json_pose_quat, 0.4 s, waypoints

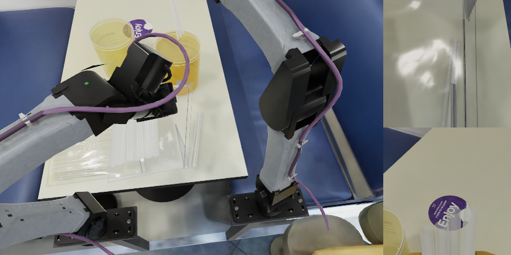R 507 -20 377, 82 44 -37, 47 -88 -1, 21. L 225 12 218, 53 -35 -77, -12 -93 34, 2. Camera -122 -9 696, 49 -6 -87, -12 -99 0
{"right": {"position": [0.507, -0.020, 0.377], "rotation": [0.140, -0.803, -0.201, -0.544], "gripper": 0.021}, "left": {"position": [0.225, 0.012, 0.218], "rotation": [0.181, 0.941, -0.007, 0.285], "gripper": 0.002}}

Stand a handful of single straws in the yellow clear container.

{"right": {"position": [0.525, -0.009, 0.389], "rotation": [0.151, -0.777, -0.203, -0.577], "gripper": 0.020}, "left": {"position": [0.225, 0.011, 0.218], "rotation": [0.186, 0.940, -0.009, 0.286], "gripper": 0.000}}
